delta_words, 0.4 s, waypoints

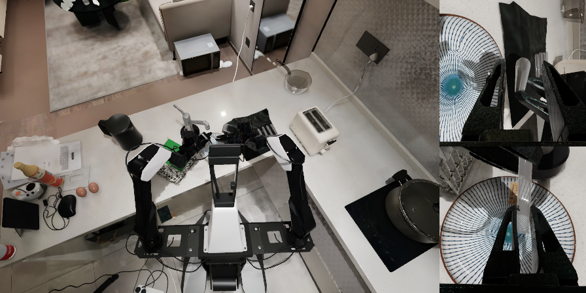R -5 934 529, -86 44 27, 30 0 95, 10. L -52 916 541, 50 42 76, 53 -84 12, 30. Camera 1042, 0 89 46, 100 0 0

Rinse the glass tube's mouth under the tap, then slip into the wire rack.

R left 2 up 1 near 1 tipaway 0 close 10 L left 2 away 2 tipaway 0 open 1
